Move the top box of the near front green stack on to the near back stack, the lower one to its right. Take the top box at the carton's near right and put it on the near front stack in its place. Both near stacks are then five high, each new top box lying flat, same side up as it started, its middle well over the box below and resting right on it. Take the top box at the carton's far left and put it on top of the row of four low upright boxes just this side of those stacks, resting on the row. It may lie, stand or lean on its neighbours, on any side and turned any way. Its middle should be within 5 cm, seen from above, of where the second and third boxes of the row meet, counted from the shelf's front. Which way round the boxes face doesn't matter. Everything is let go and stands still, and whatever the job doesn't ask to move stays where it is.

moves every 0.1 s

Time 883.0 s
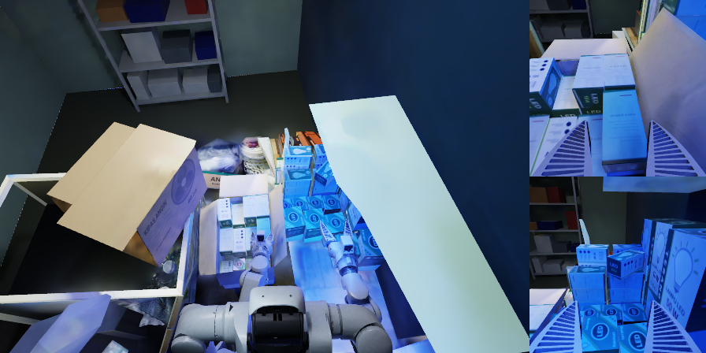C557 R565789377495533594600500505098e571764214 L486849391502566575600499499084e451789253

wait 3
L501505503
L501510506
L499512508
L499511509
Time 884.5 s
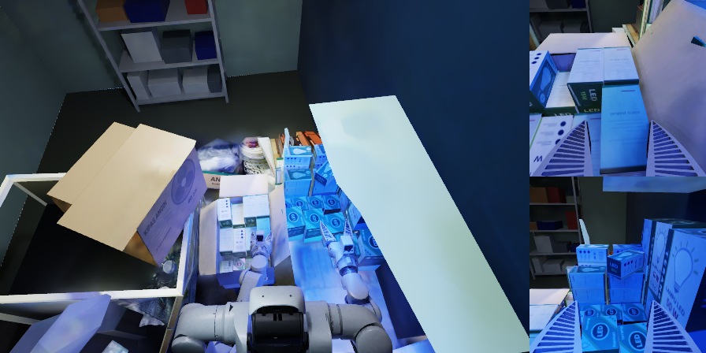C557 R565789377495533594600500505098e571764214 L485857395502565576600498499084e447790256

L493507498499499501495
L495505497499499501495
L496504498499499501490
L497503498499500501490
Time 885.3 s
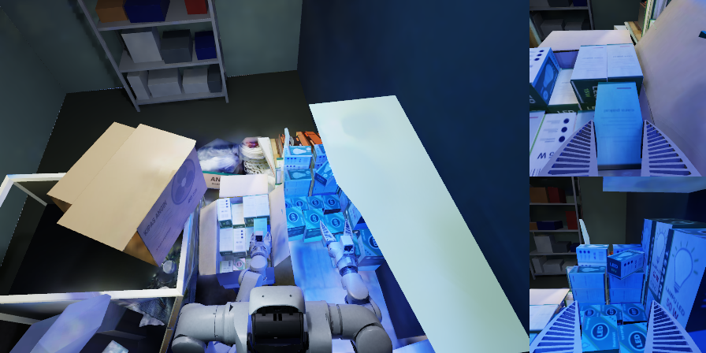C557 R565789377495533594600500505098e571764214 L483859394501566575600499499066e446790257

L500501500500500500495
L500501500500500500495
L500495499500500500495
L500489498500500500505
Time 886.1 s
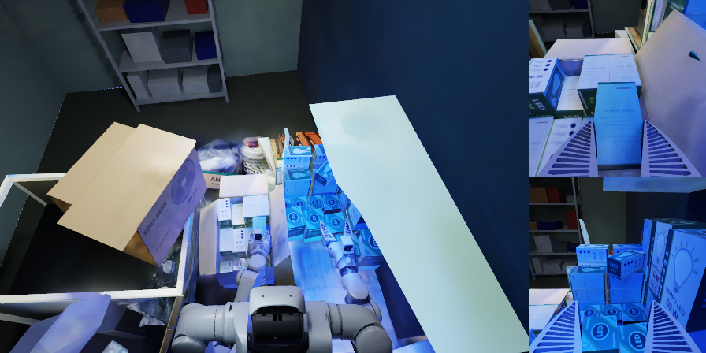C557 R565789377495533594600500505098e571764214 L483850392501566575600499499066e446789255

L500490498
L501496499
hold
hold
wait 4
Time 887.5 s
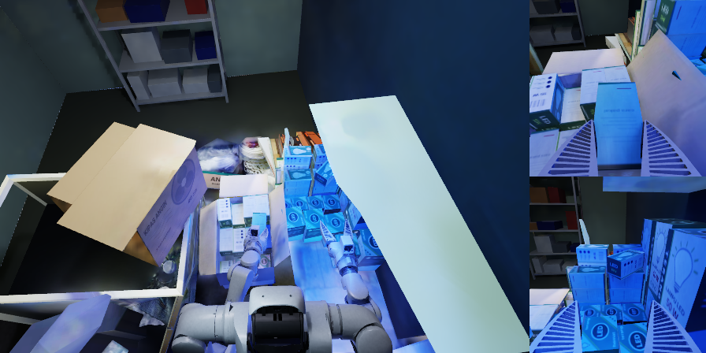C557 R565789377495533594600500505098e571764214 L482837392508567574600499490066e442790257

L507441518501517500500
L512443524501519500500
L506465520501512502500e431480568
L506460524499515502500e426464583
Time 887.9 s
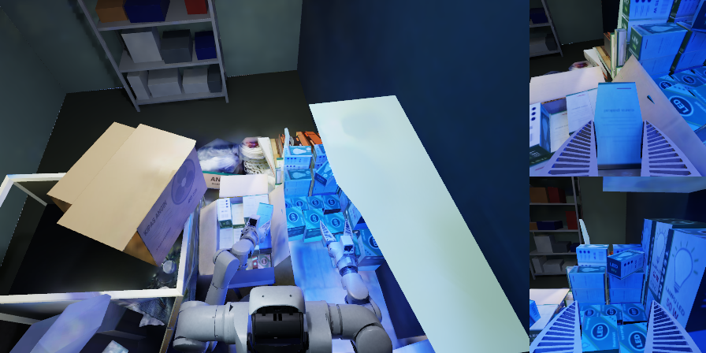C557 R565789377495533594600500505098e571764214 L488820397524565572595497470066e425787277

L510447532500521502500e423446598
L513437542501525502500e427430605
L512430550501526503500e437418603
L509436554503524503500e451412589
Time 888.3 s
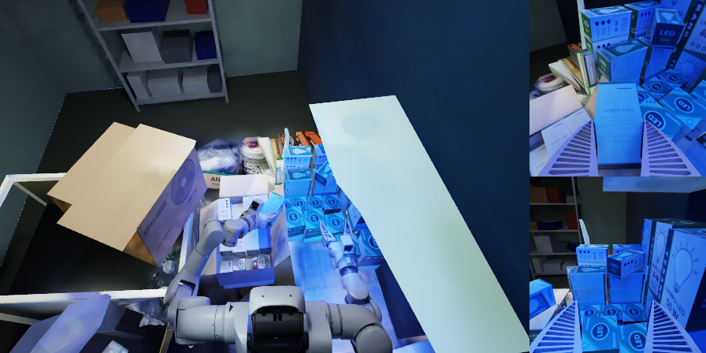C557 R565789377495533594600500505098e571764214 L498804407545567559582496442066e406769305

L509445554504521502500e466415567
L510462547504517501500
L510469543503514500500
L510475533502511499500
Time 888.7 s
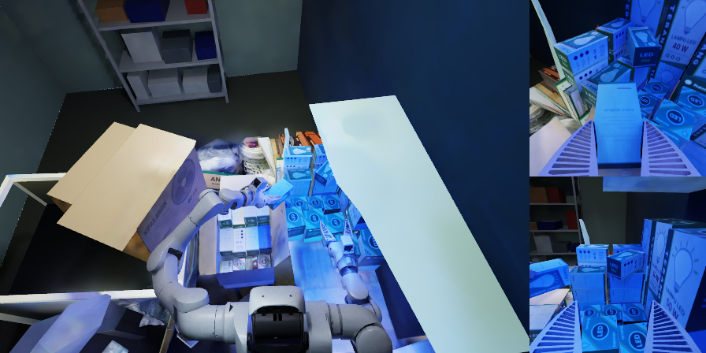C557 R565789377495533594600500505098e571764214 L504795420557566548566498425066e398745324

L512477534503511499500e503455526
L518482534503514498500e510457528
L513478536503511498500
L516480534503510498500
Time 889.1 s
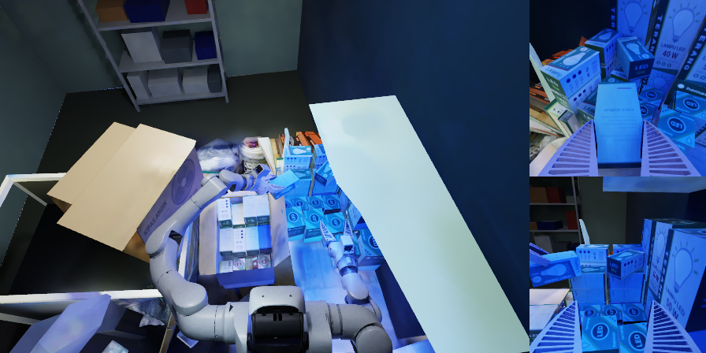C557 R565789377495533594600500505098e571764214 L511790432567565537550498413066e403729335

L522487532502510498500
L525487534502510498500
L518487524501507499500
L519491522501504499500
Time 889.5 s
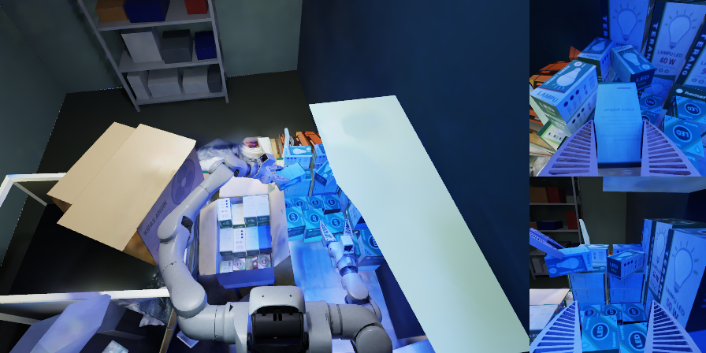C557 R565789377495533594600500505098e571764214 L518789442571564529539498408066e414722344

L521498522
L522500521501502499500
L519498516501503499500
L515497513
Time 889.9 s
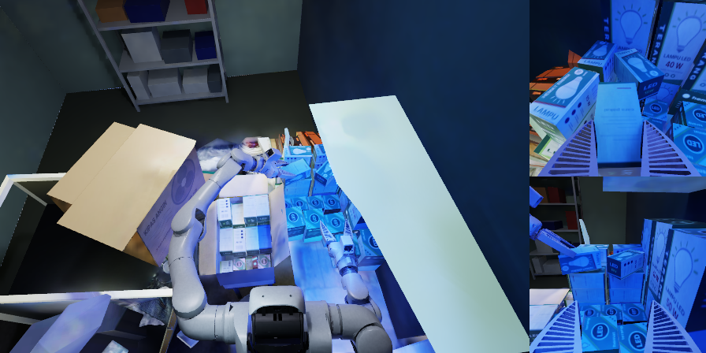C557 R565789377495533594600500505098e571764214 L525790449572564528537499407066e425720349

L511500510
L507504507
L505505505
L504503503
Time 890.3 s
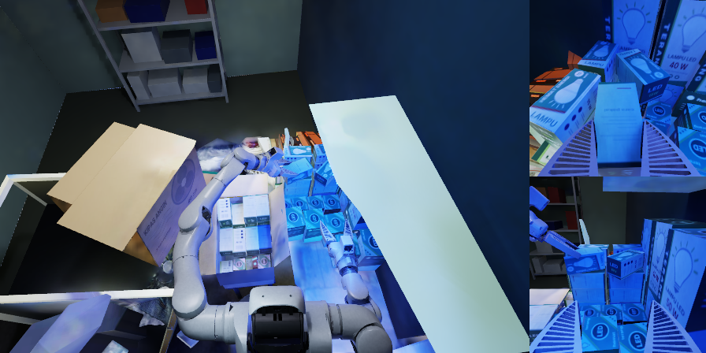C557 R565789377495533594600500505098e571764214 L527792452572564528537499407066e431719350

L504502503
L503502503
L503502503500501500500
L503502503
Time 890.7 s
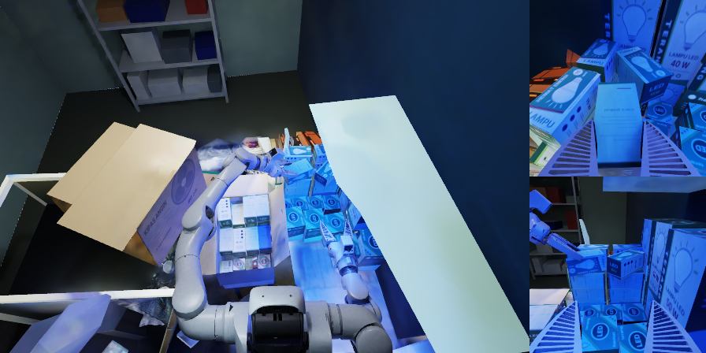C557 R565789377495533594600500505098e571764214 L528795452572564527536499407066e434719351

L503500503
L502499502
L500498501
L500498501
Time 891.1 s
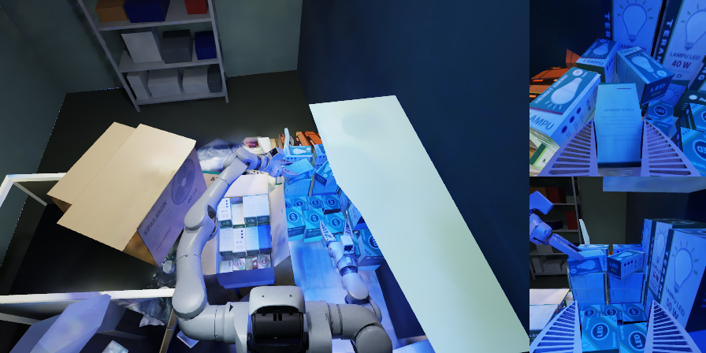C557 R565789377495533594600500505098e571764214 L529795453572564527536499407066e435719351

L500498501
L500498501
L500498500
hold
hold
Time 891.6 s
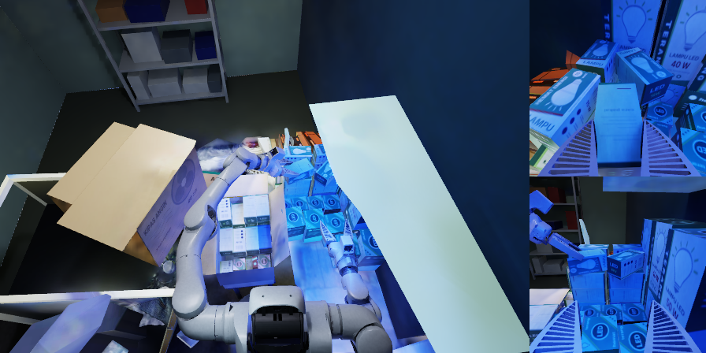C557 R565789377495533594600500505098e571764214 L529794453572563527536499407066e435719351

hold
hold
L499500500500500500520
L499500500500500500520
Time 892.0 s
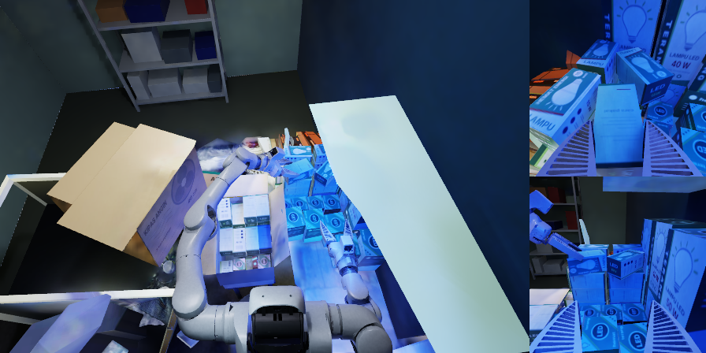C557 R565789377495533594600500505098e571764214 L529794453572564527536499407077e435719351

L500500500500500500513
hold
hold
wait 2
L496491498
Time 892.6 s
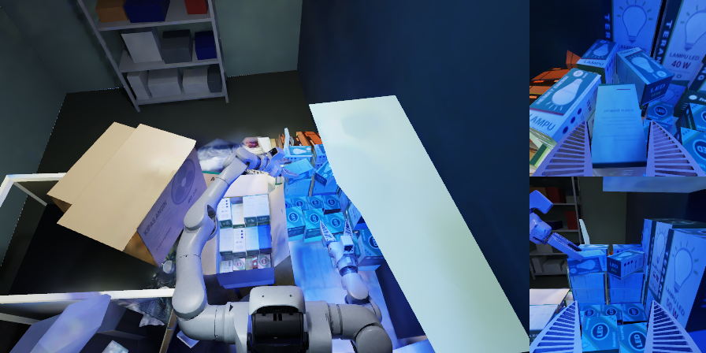C557 R565789377495533594600500505098e571764214 L529794453572564527536499407084e434718351

L492482497
L489477498
L488477497
L492485498
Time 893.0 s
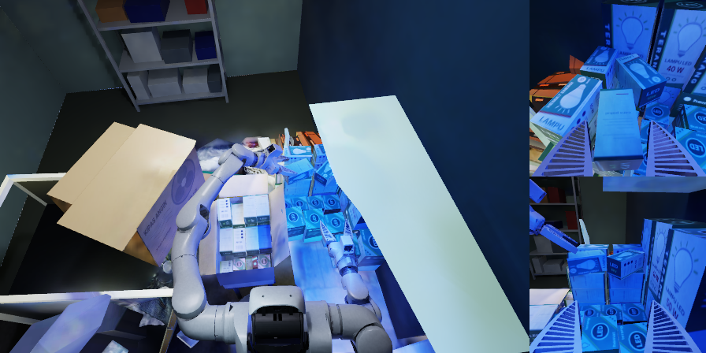C557 R565789377495533594600500505098e571764214 L526787451572564527535499406084e429716350

L496494500
hold
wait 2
L488501492499494499500
L475503485499489499500
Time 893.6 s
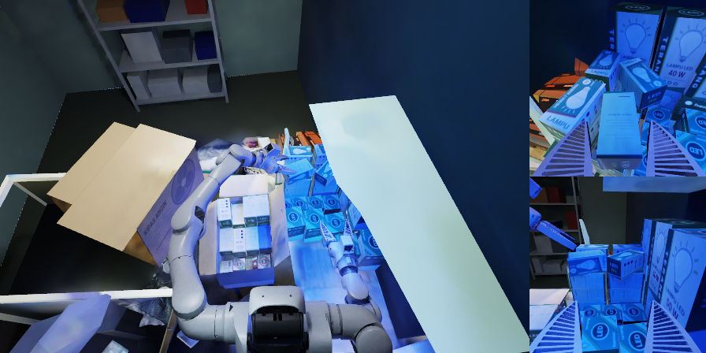C557 R565789377495533594600500505098e571764214 L523784451572562531541499409084e423718348

L464512479499487501500
L462516478499486501500
L464516478499486501500
L465519478498487501500
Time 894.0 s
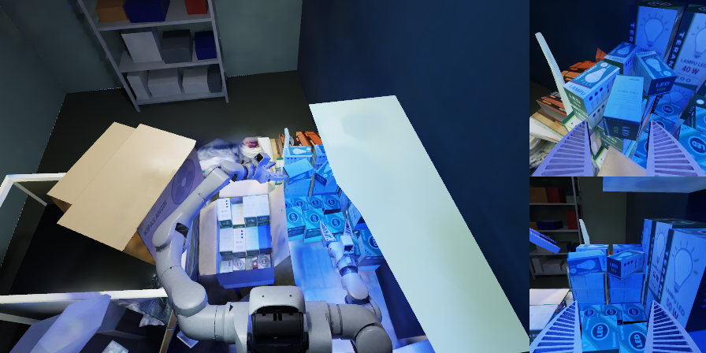C557 R565789377495533594600500505098e571764214 L509785444564562545558500418084e406729337

L466520479498487501500
L467520479499487501500
L468521479499487501500
L468523479498487501500
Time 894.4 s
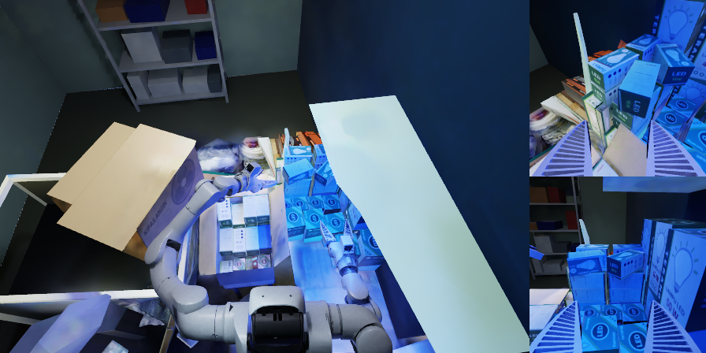C557 R565789377495533594600500505098e571764214 L495789438554562557573500431084e398739327

L468524480498487501500
L469525481498487500500
L470525482498487500500
L470526482498487500500
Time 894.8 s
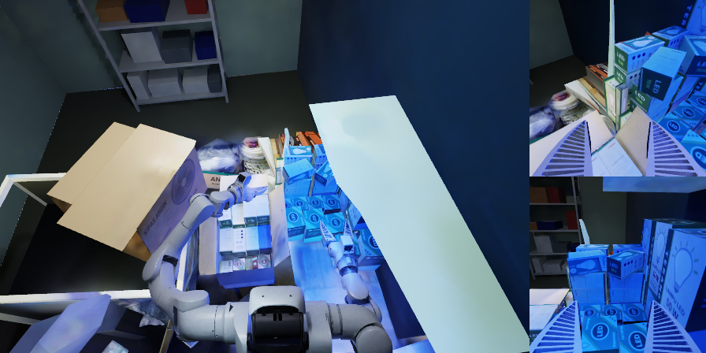C557 R565789377495533594600500505098e571764214 L482796432542562566585499447084e394748316

L482519486499493500500e490503483
L483519488499493500500e489500484
L472516493500489500500
L470521490500487500500
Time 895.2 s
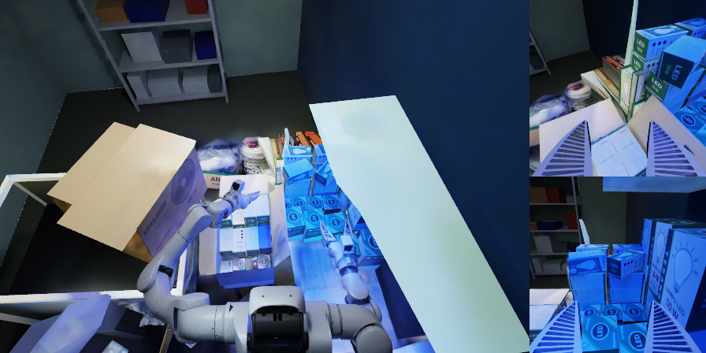C557 R565789377495533594600500505098e571764214 L474801429534563570590499456084e391751309

L481518490499491500500
L482519491499492499500
L476520493500489499500
L471526491500488500500
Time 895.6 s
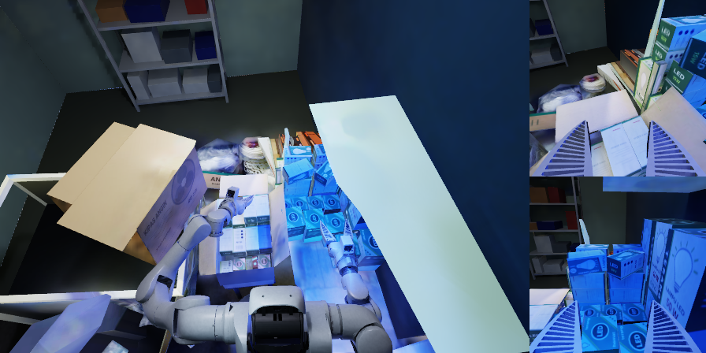C557 R565789377495533594600500505098e571764214 L463810425523563574596499472084e390756301

L480519493500491500500
L479519495500491500500
L474521496500489500500
L471526494500488500500
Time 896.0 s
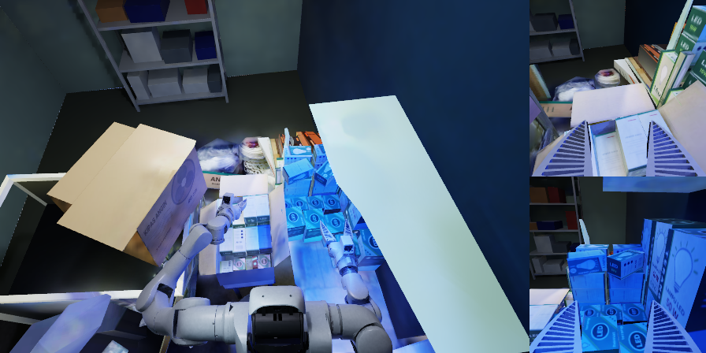C557 R565789377495533594600500505098e571764214 L454818423512563577599499485084e391760295

L479520495500492500500
L480521496499492500500e508515486
L476525497500490500500e510518485
L476533493499490500500
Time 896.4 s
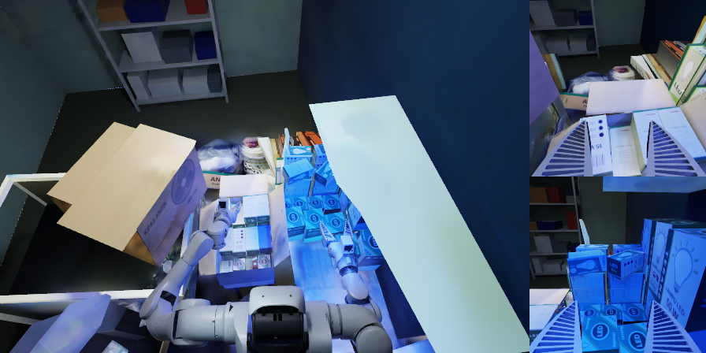C557 R565789377495533594600500505098e571764214 L445826422503563577600499497084e393765290

L483524494499493500500
L485524496499494500508
L484528497499493500508e511514490
L484530496499494500500e512516489
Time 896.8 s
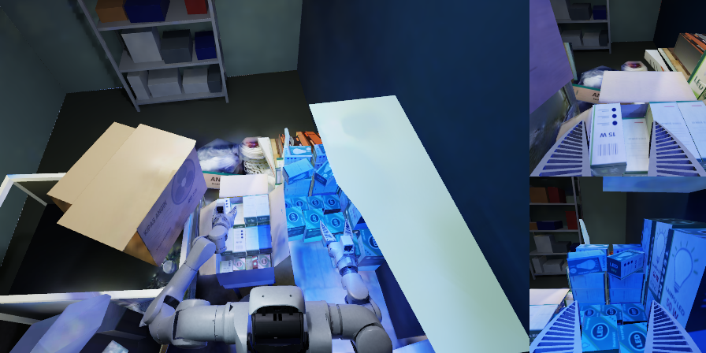C557 R565789377495533594600500505098e571764214 L438836420496564577600499506091e395768287

L488525496499495499500
L492515497499497499500
L494512499500498500505
L494512500500498500505
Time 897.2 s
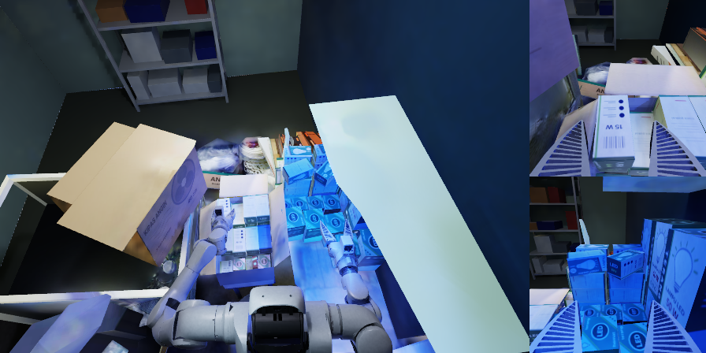C557 R565789377495533594600500505098e571764214 L436842419494565576600499509093e397771285

L495514499
L496510500500498500500e508508497
L497509499e508508496
L498509498
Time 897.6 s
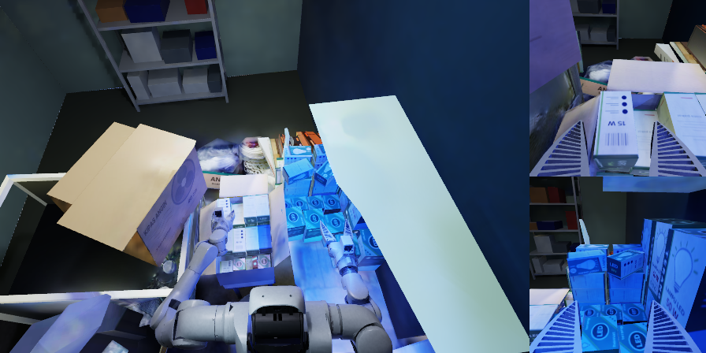C557 R565789377495533594600500505098e571764214 L434846419493565575599498511095e400773284

L497508498499499501500
L496506499
L497505500
L497505501
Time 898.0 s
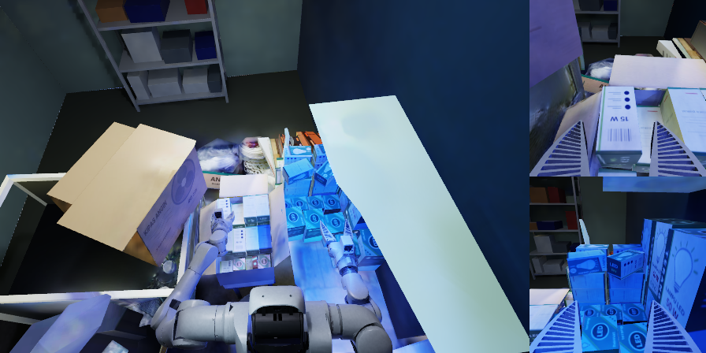C557 R565789377495533594600500505098e571764214 L433849419492566575599499512095e400773284

L498503500
Le504504498
Le504504498
hold
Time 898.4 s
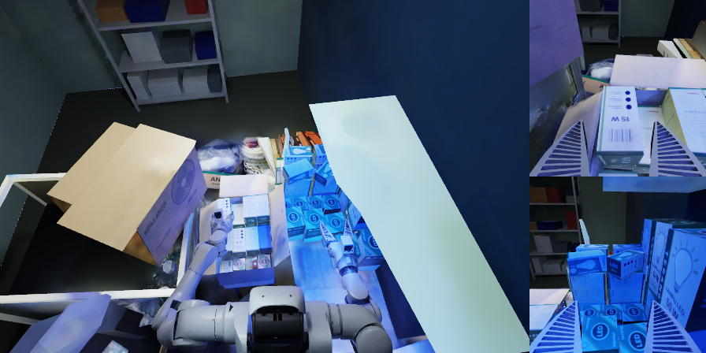C557 R565789377495533594600500505098e571764214 L433849419492566575599499512095e401774283

hold
hold
hold
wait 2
L500507505
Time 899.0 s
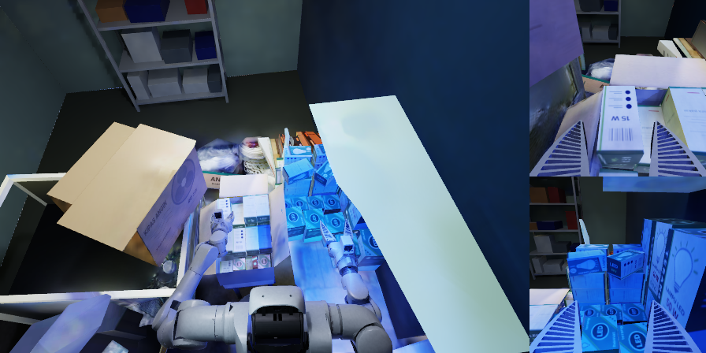C557 R565789377495533594600500505098e571764214 L433850419491566575599499512095e401774284

L499514510
L499517511
L498516511
L499515507
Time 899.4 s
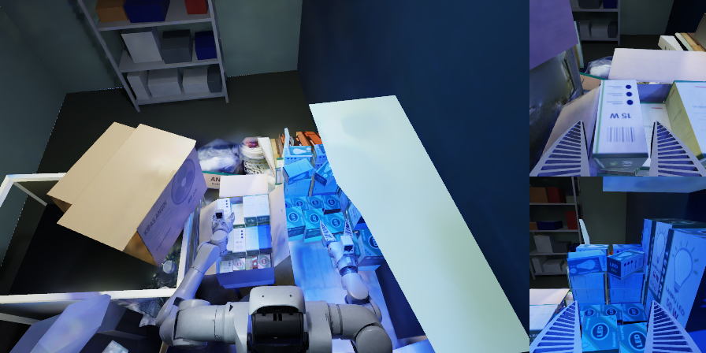C557 R565789377495533594600500505098e571764214 L433856421492566575599499512095e403775286

L499512504
L500506502500499499495
L500501502500499499495
L500499502500499500490
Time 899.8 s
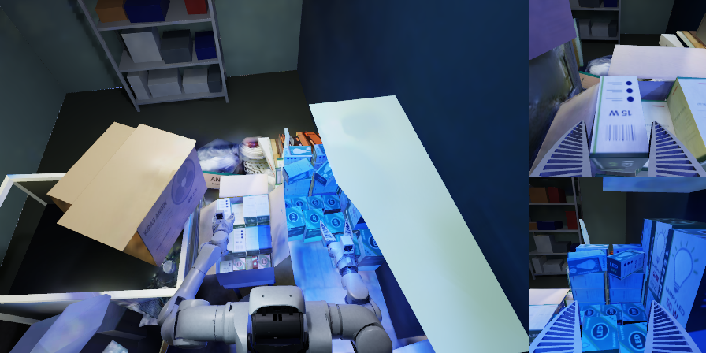C557 R565789377495533594600500505098e571764214 L433859422491566575599499512088e404776287

L499499501500499500490
L500500501500500500490
L500500500500500500490
L501500500500500500490
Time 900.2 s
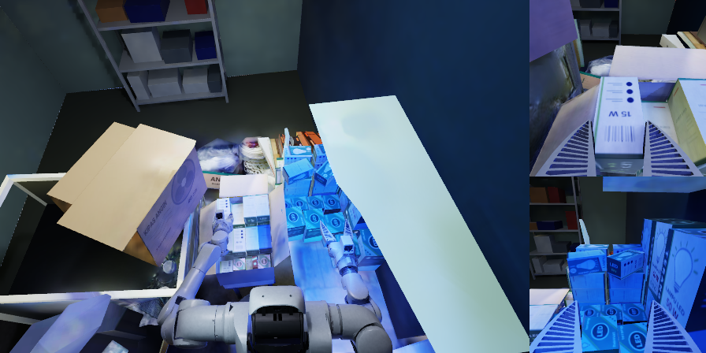C557 R565789377495533594600500505098e571764214 L432859422491566575599499513071e404776287

L501500500500500500490
L501500500500500500490
L500500500500500499495
L500500500500500499495
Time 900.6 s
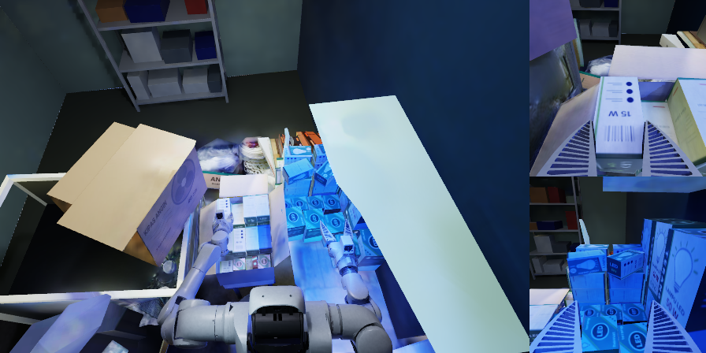C557 R565789377495533594600500505098e571764214 L433859422491566575599499513070e404776287

L501494500500500500495
L501488498500500500505
L503480496
L503476495
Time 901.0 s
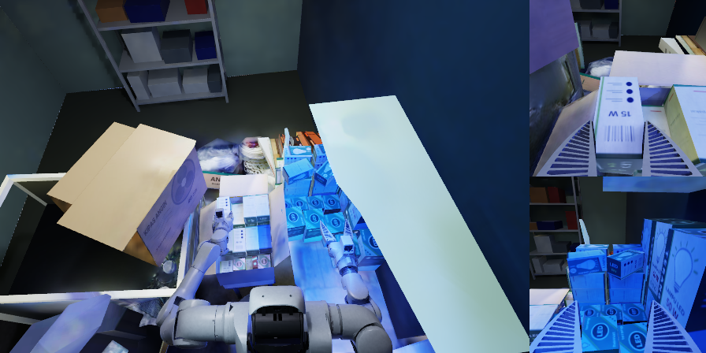C557 R565789377495533594600500505098e571764214 L433853422491566575599499513070e403775286

L504479495
L503484496e502503494
L502493497e504504495
L501499498
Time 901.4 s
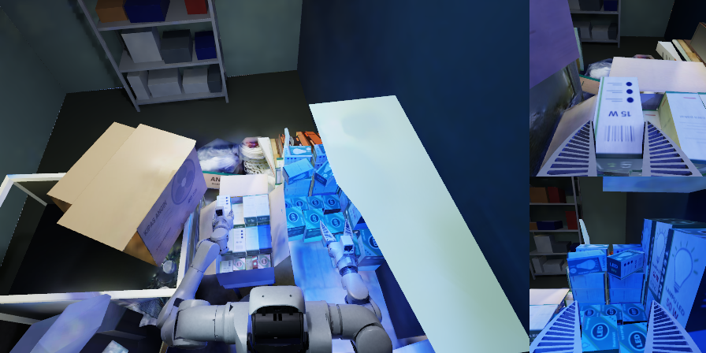C557 R565789377495533594600500505098e571764214 L435848421492566575599498513070e403776285

hold
L498499499
L498499499
hold
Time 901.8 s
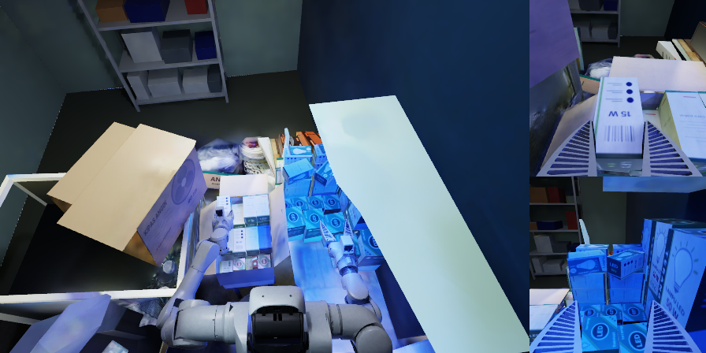C557 R565789377495533594600500505098e571764214 L434848420492566575599499513070e403775285

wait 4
L508487497500505500500
L516475495500510500500
L526462491500515500500
L530456489500518500500
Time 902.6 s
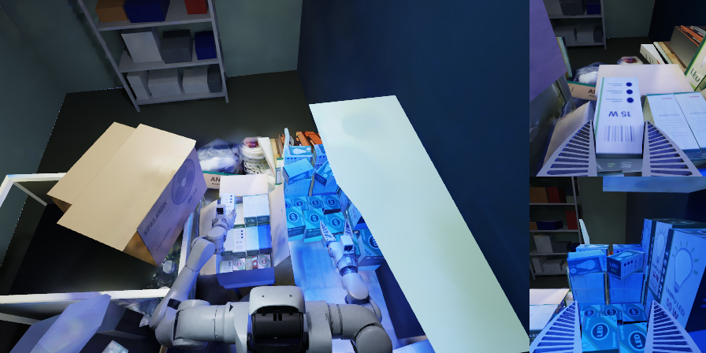C557 R565789377495533594600500505098e571764214 L442836419503566575600499497069e398771284

L533454488500519500500
L534455488500519500500
L538457490500520500500
L541459490500520501500
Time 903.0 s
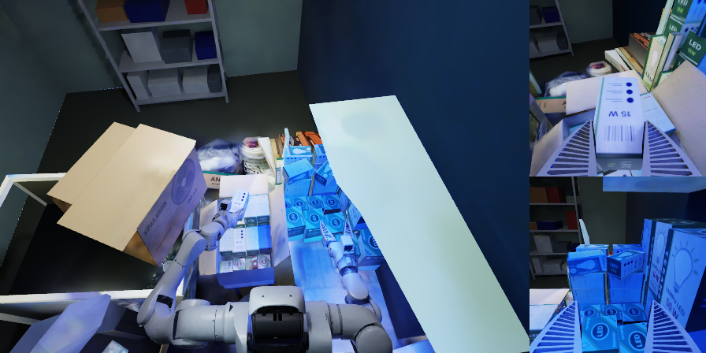C557 R565789377495533594600500505098e571764214 L456820414523566571596498471069e391763287

L544462491501520501500
L548465492501520500500
L544475493500517500500
L538480496500513500500e495479525
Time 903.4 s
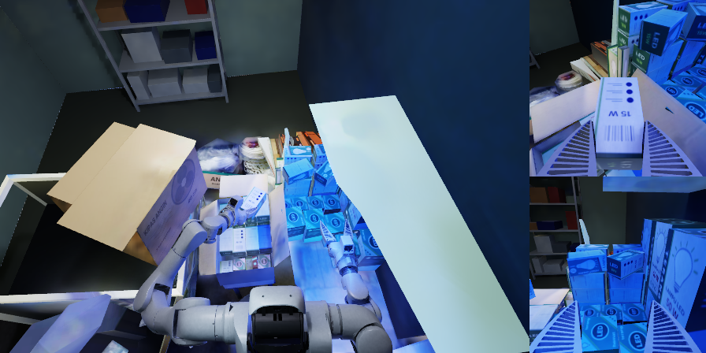C557 R565789377495533594600500505098e571764214 L475809410540567563585499448069e388756296

L536483496500512499500e496478524
L519485502502507499500
L521488502502507500500
L531492498500509500500
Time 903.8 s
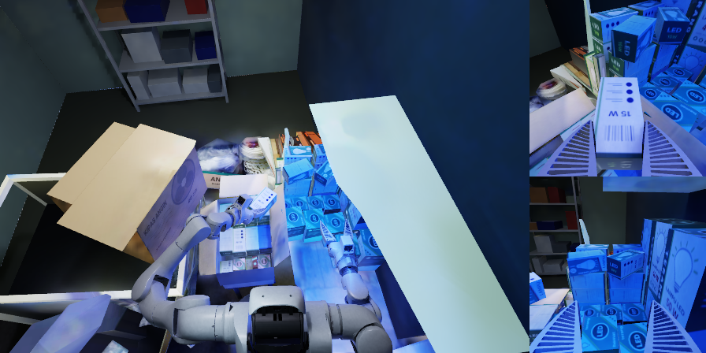C557 R565789377495533594600500505098e571764214 L486806409548566558578499437069e388751303

L537490497500511500500e505486526
L523491501501507500500e500484518
L521488504502506499500
L531492499500509499500
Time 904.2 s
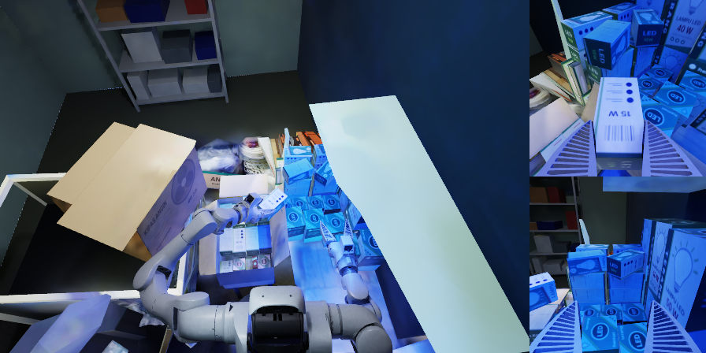C557 R565789377495533594600500505098e571764214 L497804408554567551569499428069e390747311

L538492498500511499500
L524492501501506499500
L524493501501506500500
L531496498500509500500e510487523
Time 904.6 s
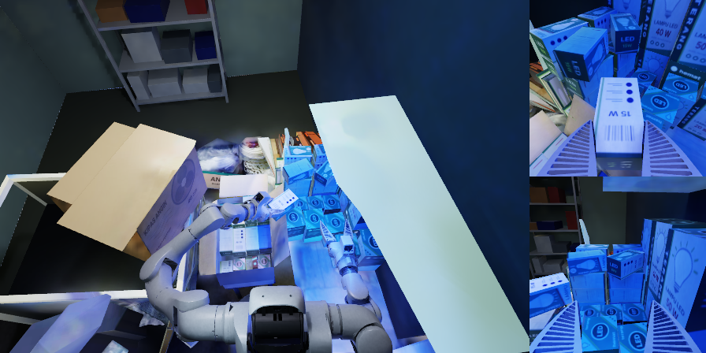C557 R565789377495533594600500505098e571764214 L509803406560567544560498420069e394746318

L538493498500511500500e513484527
L523488506502506499500
L525493506502506499500
L532502504500508500500
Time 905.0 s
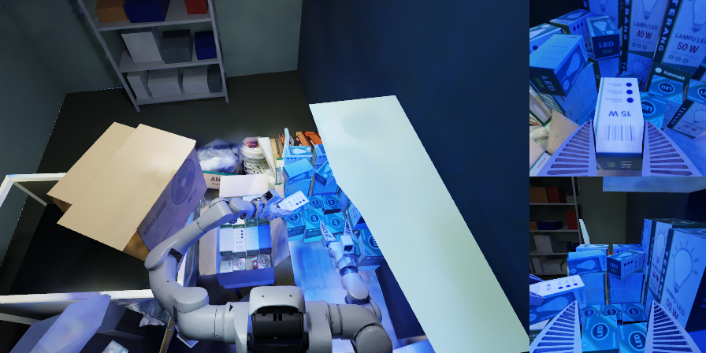C557 R565789377495533594600500505098e571764214 L520803406564567537551499414069e399743326

L539501504500509500500
L526495506501506499500
L525500508500505499500
L528510511500505501500
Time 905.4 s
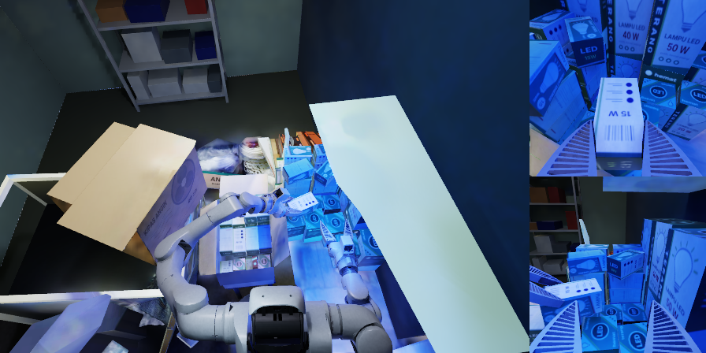C557 R565789377495533594600500505098e571764214 L531806408566568531543499410069e407741334

L535512512500507501500
L524503509500505500500
L522504512500503500500
L525512515500504500500
